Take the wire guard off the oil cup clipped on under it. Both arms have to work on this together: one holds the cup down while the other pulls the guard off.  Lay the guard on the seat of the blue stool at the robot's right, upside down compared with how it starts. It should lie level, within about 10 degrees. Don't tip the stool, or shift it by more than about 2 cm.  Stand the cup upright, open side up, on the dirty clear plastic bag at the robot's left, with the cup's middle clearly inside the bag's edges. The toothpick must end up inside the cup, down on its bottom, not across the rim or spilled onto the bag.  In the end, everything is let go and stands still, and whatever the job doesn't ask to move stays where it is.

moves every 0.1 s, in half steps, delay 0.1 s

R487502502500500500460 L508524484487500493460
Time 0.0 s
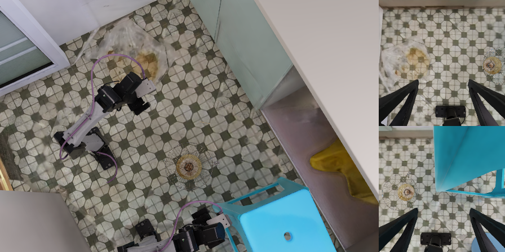C580 R517924234543588519552493415090 L449928357539590521547500411089

R476504502500500500460 L518548468473498486460
R474504501500500500460 L518548466473498486460
R464506513494490492481 L523544459469498479477
R459512521488482487490 L527540459469498474486
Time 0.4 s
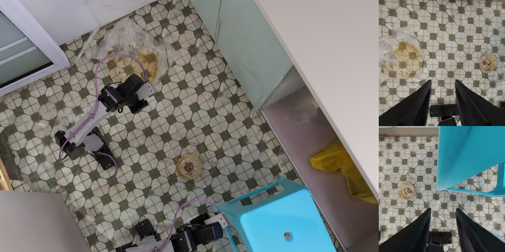C580 R515925234542589518553492415038 L449937353538592511547491412036

R465512522488480487500 L524534462470498477500
R472512524486480480500 L525540460468498476500
R476516527485480478500 L525544458465498473500
R477518530486480480500 L520542460468498476500
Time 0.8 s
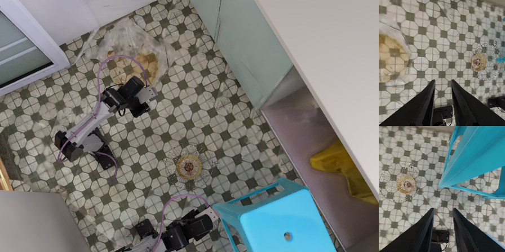C580 R506929238544588518562484423033 L451946347544590497547474416028

R477514528487480476500 L523542459466498475500
R482516528486480474500 L527542459466498471500
R482518528487482476500 L524540462469498474500
R482518528489482477500 L525542460467498474500
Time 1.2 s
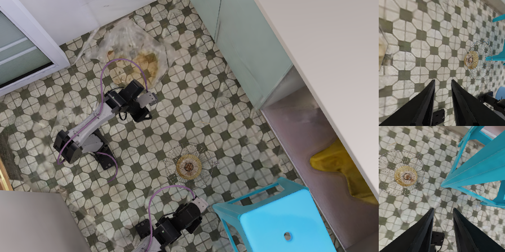C580 R498934243548586517572473437033 L452958341550585483546457422028

R484520528487482476500 L529540459466496471500
R484518526491484478500 L526534462469496472500
R484520528489484477500 L528536461468496472500
R483520530490482475500 L535534461464496468500
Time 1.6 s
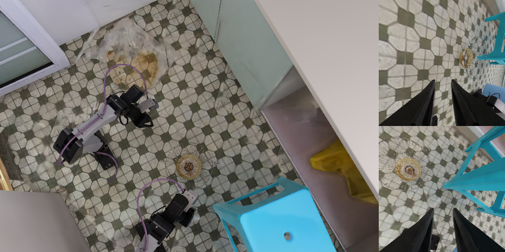C580 R492940247552584517578462451033 L453969335556577470544442432028

R486516527493484478500 L533526467470496470500
R484520528492482476500 L534530463466496471500
R478522533490480473500 L542532460464496470500
R466530541487472470500 L542536451459498471500
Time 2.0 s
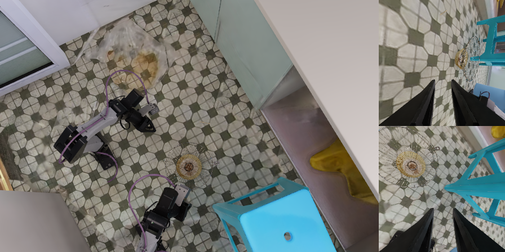C580 R487946251556580519580452465033 L455978329564567462541428443028

R466532543487472470500 L546532448459500471500
R468530542488472468500 L553514453464502470500
R466530541488472468500 L554504455468504472500
R465528541488472468500 L555494458469504474500
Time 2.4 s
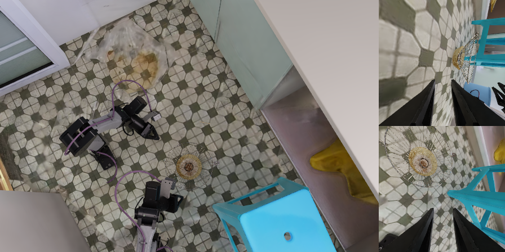C580 R479953255561576523580441486033 L458987322568556452538418458028

R462528542490472467500 L554488455471506475500
R458530540490472467500 L549486456469508479500
R456530540490472467500 L547482455471510479500
R453530538490472467500 L545482463479508482500
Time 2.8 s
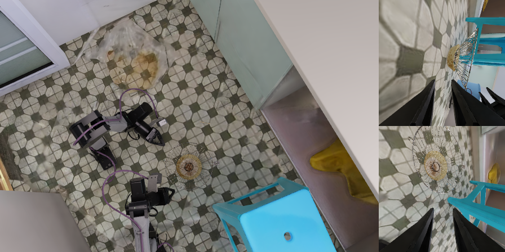C580 R469962261566570529570429512033 L465991314570543443532410471028

R451532536492472468500 L542484464486506485500
R471518524498482476500 L529480476492504487500
R478518522495482477500 L526486480495502490500
R481516523495482477500 L524494485496500492500
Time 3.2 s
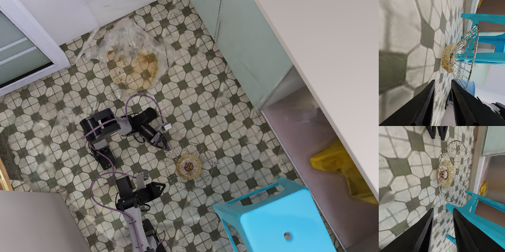C580 R461969264568564535557423528033 L471991309570536439527407477028

R483516519493482476500 L520500486
R491518518495488483500 L520506484
R502516518502496488500 L525504483
R505510515503498491500 L520504486
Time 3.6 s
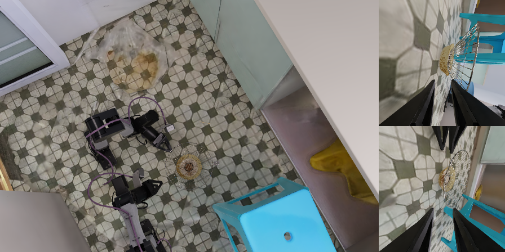C580 R458973266570560539550421535033 L473992307570534438526406478028

R512510513503498492500 L513498494
R517506512503498492500 L510494501502498494500
R521508512502500494500 L506494500
R516502508500500494500 L504496499
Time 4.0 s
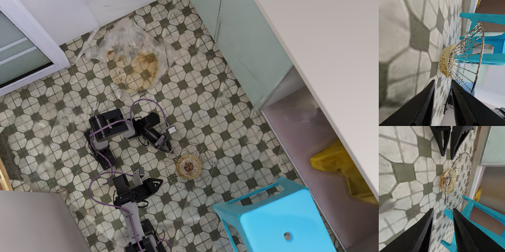C580 R459975268570560539549420535033 L475993306571534438526406478028

R514502509502500494500 L503496497
R514506509 L501498496
R518510509 L501498496
R519510507 L501498496
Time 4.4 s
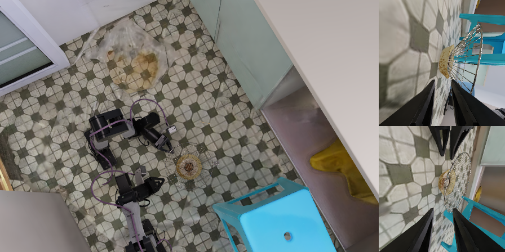C580 R461976269570559540548420534033 L475993306571534439526406478028

R513506507 L501498496
R507502505 L501498496
R504500501 L501498496
R504500499
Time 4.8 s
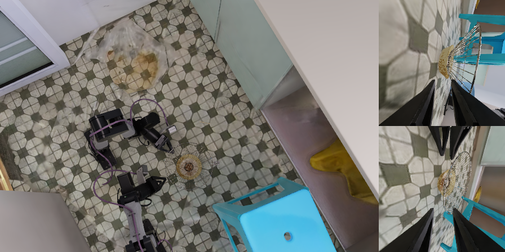C580 R462977270570559540548419534033 L475992306571534439525406478028

R504500499
R504500499
R504502499
R504500499
R505502498
R505500498
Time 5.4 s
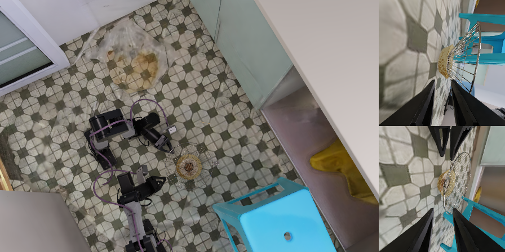C580 R462977270570559540548419534033 L475992306571533438525406478028

R505500498
R505500498
R505500498
R516506503 L504506489
R524512510 L510510478
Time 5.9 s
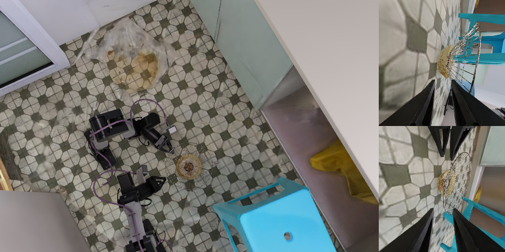C580 R462977270570559540548419534033 L476992306571533438525406478028

R529516514 L514512473
R525516519 L517510476
R520518522 L519506488
R518518521 L522504493501494496500
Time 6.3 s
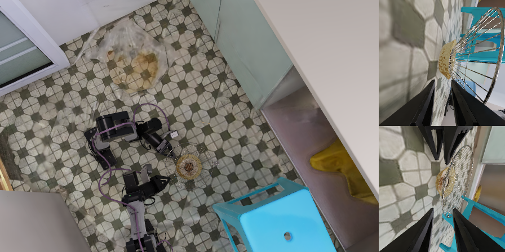C580 R467980271572558538547419534033 L477995300569534436525406478028

R515520522 L522504497501494496500
R515520522 L524502498501496496500
R513518524 L524500498501496496500
R510516520 L523496500502496494500
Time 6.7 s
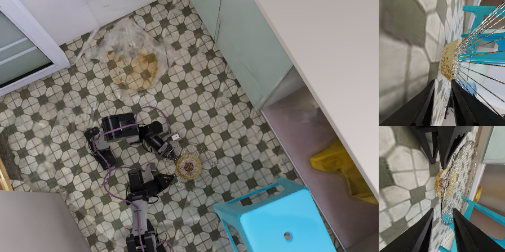C580 R470982273573557538546418535033 L478997298569534437526406478028

R508514520 L521498501504496495500
R507514517 L518498502
R507514517 L518498502
R507514517 L518500502
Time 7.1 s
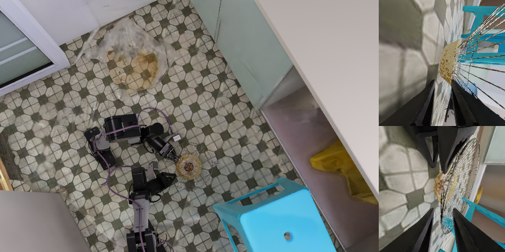C580 R473985274572557538546418535033 L480997297570534437526406478028

R505510515 L516500503
R502506511 L513498505
R499504508 L511498506
R497504508 L509498505
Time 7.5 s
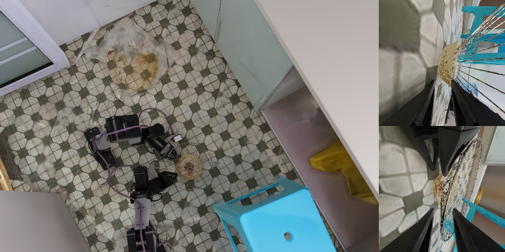C580 R474986276572557539546418535033 L481997297570534437525406478028

R498504506 L509500505
R498504506 L509498505
R499504504 L509498505
R497504503 L509498505
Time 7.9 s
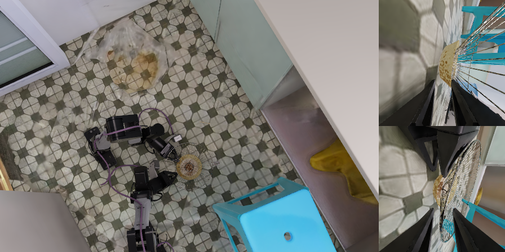C580 R474986276572557539546418535033 L481997297570533437525406478028

R497504503 L509498505
R499504504 L509498505
R497504503 L509500505
R499504504 L508500503
R497504503 L506500502
R497504503 L506498502
R497504503 L506498502
R497504503 L506498502
R497504503 L505498504
R499504504 L505498504
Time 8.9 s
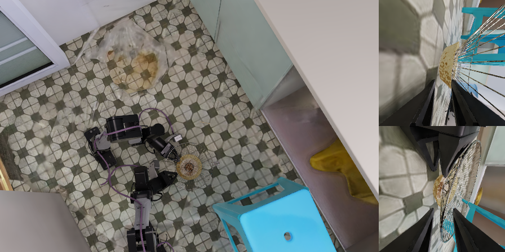C580 R474986276572557539546418535033 L482997297571534438525406477028

R499504502 L504498501
L504500501
L503500503
L503498503
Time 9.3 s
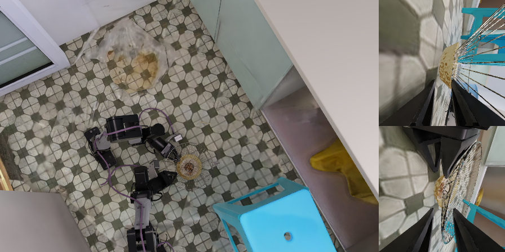C580 R474987276571558540547419535033 L482997297571534438525406477028

L504498501
R500500500500500500467 L509498499
R500500500498500499467 L516498497
R500500500498500499487 L516500497
R501494504 L510508495
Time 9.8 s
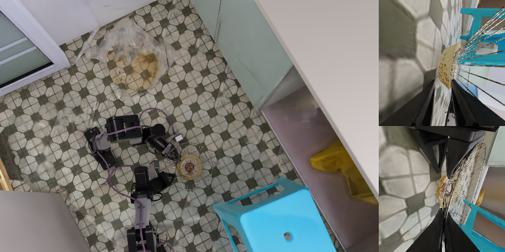C580 R473987276571559539547419536002 L483997297571533438524406477028

R501494504 L501518498497498508500
R501494504 L491528501498496512500
R502482511508502496498 L476548502498494525500
R505472517514504496498 L461570503498492537500
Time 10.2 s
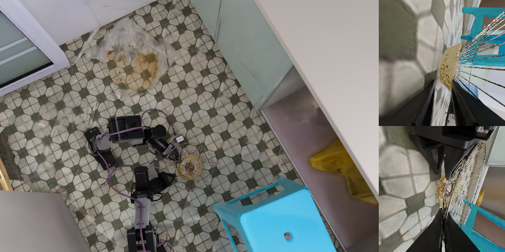C580 R474987276571559539547419536002 L484998296571533438525406478028

R506446530528508493498 L444590504498492548500
R508420543542512489498 L429606503498490559500
R508394549553516487498 L431604503497490556500
R512370555567522485498 L431604503497490556500
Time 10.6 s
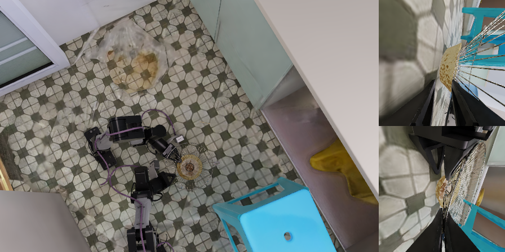C580 R474987276571559539547419536002 L484998296571533438525406478028

R515342560580526484498 L432604501497490556500
R517344561578526483498 L431604503497490556500
R517348561574524483498 L432604501497490558500
R519358562569524484498 L430604501498490559500
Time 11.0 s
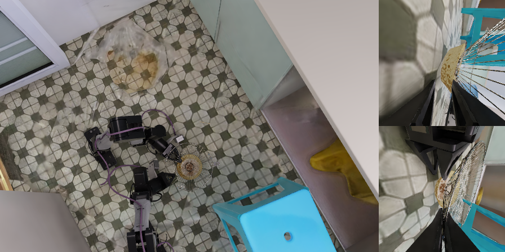C580 R473984277572555542547416528002 L484998296571533438524405478028

R519358549569524486498 L430604501498490559500
R514400526548520489498 L430604501498490559500
R510412519541516491498 L429604503498490559500
R508414520539516492498 L429604503498490559500
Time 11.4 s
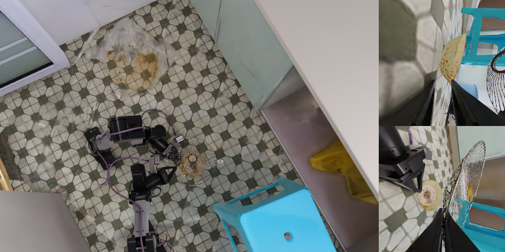C580 R475971284578540547544410504002 L484998296571533438524405478028

R504424518534512493498 L448582503499492546500
R503432516530510494498 L461564501498494535500
R502442511525508496498 L471550503498496529500
R501456509518506496498 L478538503498496523500
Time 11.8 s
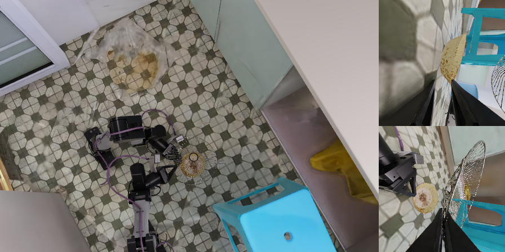C580 R476968286580536548542409497002 L484998296571533438524405478028

R500464506513504498498 L482530502500498519500
R498470506511504498498 L487522502499498515500
R498474506509502499498 L489516500500498513500
R497478503507502498498 L491512501500500511500
R497480503507500498498 L495508502499500508500
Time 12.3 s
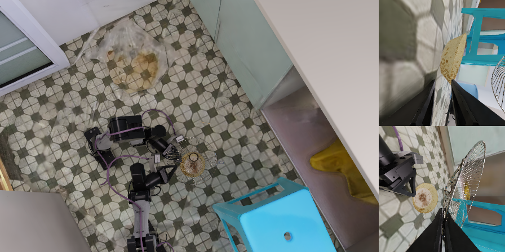C580 R476968286580536547542409497002 L484998296571533438524406478028

R497484503504500499498 L497502501501500504500
R495488502 L499496502
R495490502503500499498 L504492501500500500500
R495488502 L504492501
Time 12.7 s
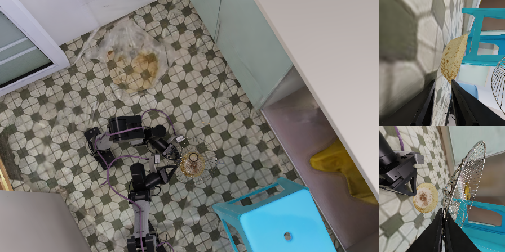C580 R476968286580536547542409498002 L484998296571533438525406478028

R495488502 L504492501
R497486503 L501492503
R497486503 L501492503
R497486503 L502492501
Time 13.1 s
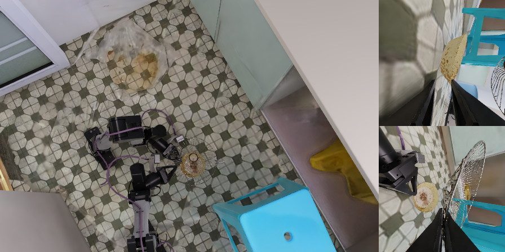C580 R476968285580537547542409499002 L484998296571533438525406478028

R497486503 L502494501
R497486503 L502494501
R497486503 L502494501
R497486503 L502492501
R499486502 L501494503
R501486503 L501494503
R504486501 L502494501
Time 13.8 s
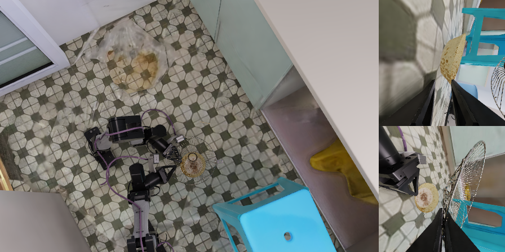C580 R475968286580537548542409499002 L484998296571533438525406478028

R504486501 L502494501
R514460496519502507498 L501488503
R525432494533502514498 L501480503
R524434493533502514498 L502482501
R527426495537502515498 L502476501
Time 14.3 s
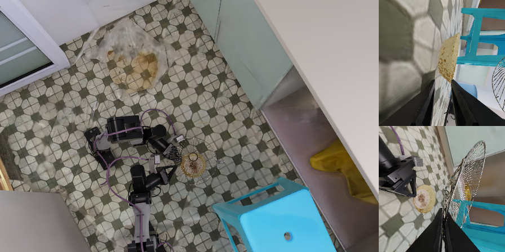C580 R477963285579535550545411491002 L484996296571533438525406478028

R524432498538498518498 L499474502
R518448502531498515498 L499478502
R521432501540500514498 L499468502
R521422505545498516498 L497466501
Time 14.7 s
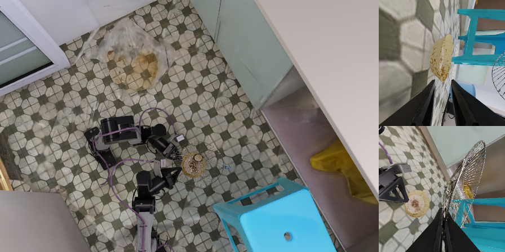C580 R481954284578533554551417477002 L484992296572533438524405478028

R526404505555498519498 L499456502
R531388502561500519498 L503452503
R518404510552498514498 L503470503
R515398512553498512498 L504486508506504506500
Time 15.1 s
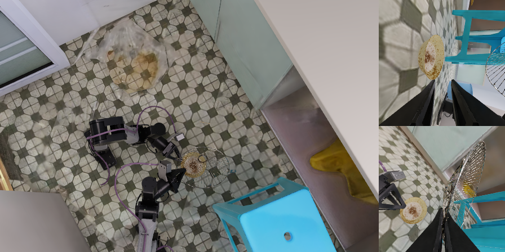C580 R486945282577529557556427462002 L485985296572532438522405477028

R518392510555498513498 L505492510514508507500
R516398508550498509498 L505492510515508505500
R520382503556498509498 L507492511518510502500
R521378501558498510498 L507502515521512505500
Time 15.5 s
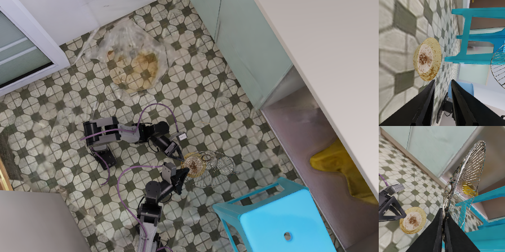C580 R489936282576523560559438449002 L487982297570536438523407472028

R519388500552498508498 L505506515520510505500
R518380498557498507498 L509500522522510504500
R517376495559496508498 L506502525524510504500
R517384495553496506498 L508498526522510504500
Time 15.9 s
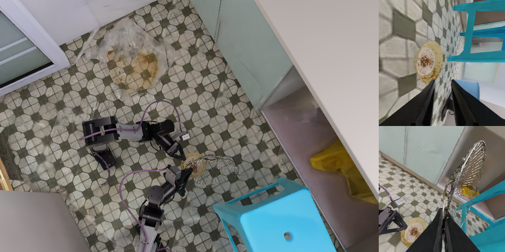C580 R493926282577516562561451438002 L489982298565543437523410463028

R519374490557496505498 L510496527525510502500
R517368487560496504498 L507500528526512505500
R515380488554496502498 L505502527522510504500
R514372484556496503498 L506504532526512505500
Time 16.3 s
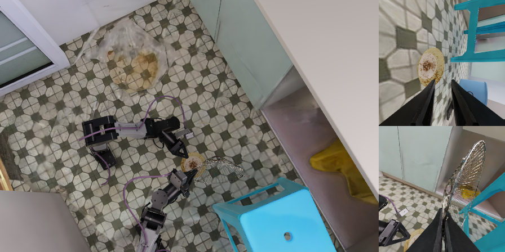C580 R497914280578509562561467428002 L492980301562549439521415452028

R515368480559494502498 L505510534527514507500
R514376479555494500498 L504512531525512509500
R512372477557494501498 L505516534526514511500
R512370477559492502498 L500522536527514514500
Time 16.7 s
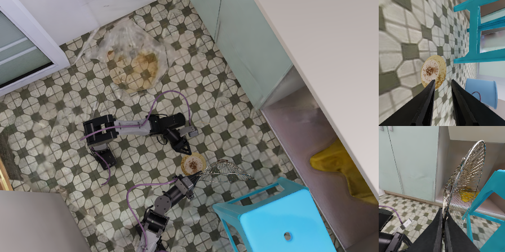C580 R502903277580500560560484421002 L495978305559556442518421441028

R510378476553492500498 L501520534525514513500
R513374475556492498498 L500520536525514513500
R515378476555490500498 L499522538527516514500
R512390479549490498498 L498522535523514512500
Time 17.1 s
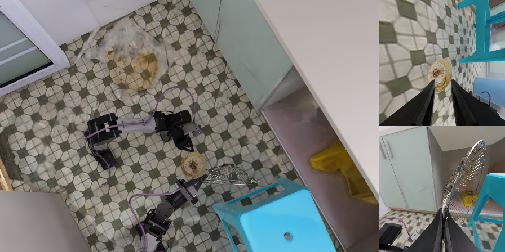C580 R506891274581491558559503419002 L498977309553565445516429431028

R514384473553490500498 L499522538525516513500
R514380471556490498498 L497522539526516516500
R512390472550490496498 L498520535523514514500
R515388469552490497498 L497520539524516515500
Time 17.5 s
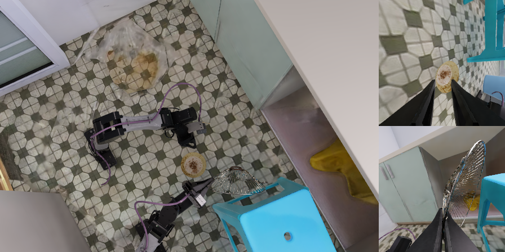C580 R512880270582484554557522421002 L501978314547573450512439422028

R516388465552488497498 L496524543526518516500
R512396470548488496498 L497522539523516514500
R516396465550488496498 L496524543524516515500
R519396464552488497498 L493524544526518517500
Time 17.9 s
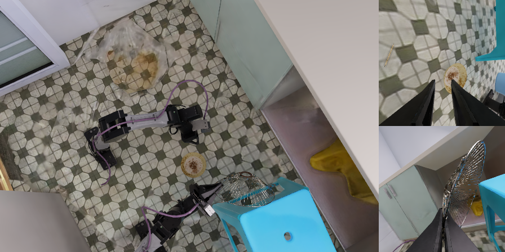C580 R518870264584477549554540426002 L504978318541580456508449414028

R513404469544488496498 L495522539522516516500
R520408462546488497498 L496524543522516516500
R523410457549486498498 L493524544524518517500
R521418463544488496498 L492522540520516515500
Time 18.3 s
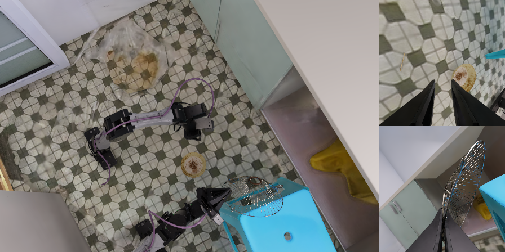C580 R525861259585472544552557436002 L507979323535586463502460409028

R527424461543488498498 L494522542522516516500
R529428459545488499498 L493522544523518519500
R524430462541488497498 L494522542519516517500
R531438454541490497498 L494522542521516518500
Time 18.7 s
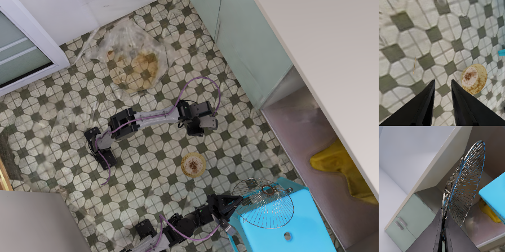C580 R535856251588470537547571448002 L510979328530591471496470405028

R532442452542490500498 L489522543521516518500
R529444453539490499498 L489520543521516518500
R532450450539492499498 L491518544521516518500
R533458448538492501498 L491516544521516518500
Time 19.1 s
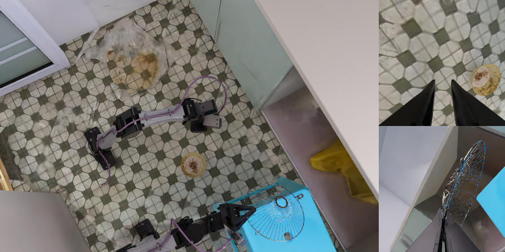C580 R544853243591470530540583462002 L513980333525594479490481402028

R534464446538494501498 L492516542521516518500
R534470444537494502498 L491518539521516518500
R533474442535496502498 L487522538521516518500
R531476443534496501498 L486524533521516518500
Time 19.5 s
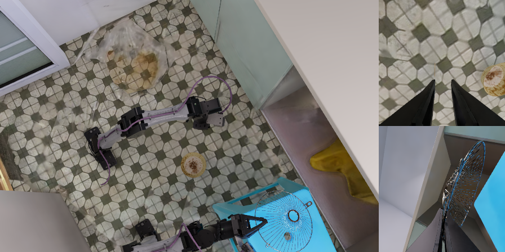C580 R553853232593472522533591476002 L515979338521597488483491402028

R518474462524494498498 L483522524516512516500
R511476470520494497498 L483524517510508514500
R504474476517494495498 L483526513504504512500
R503472473515496495498 L485528512500504511500
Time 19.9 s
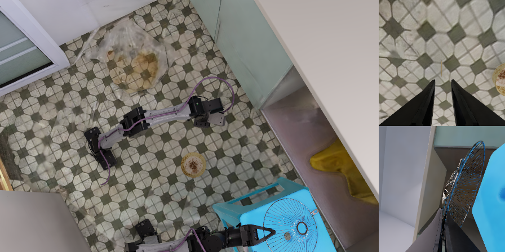C580 R560856224595475516527595488002 L516980341518598495479499402028

R503472473513498494498 L488528509500502511500
R501472479511496493498 L489528507499502508500
R499472485509496493498 L489524507499502508500
R498470489507496492498 L491522507500502506500
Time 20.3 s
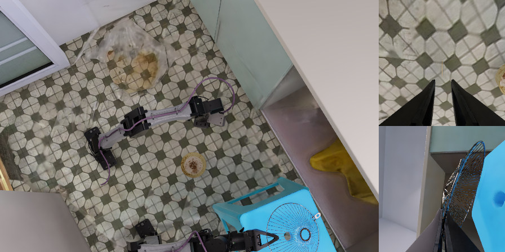C580 R562857219596477512524597495002 L515982341516599495478499403028

R495468490505496491498 L490524505500502506500
R496466488505496491498 L489526507499502508500
R496468486505498491498 L487528506499500508500
R494468492503496491498 L485528505499500510500
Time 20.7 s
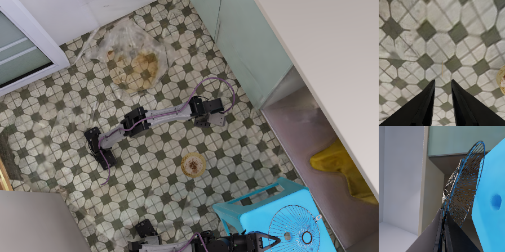C580 R564858217597478511523597498002 L516982341517598495477499403028

R490468499501496490498 L485526505499500510500
R489468500500496489498 L485526505499500510500
R489468500498496489498 L485526505499500510500
R489468500498496489498 L485524505499500508500
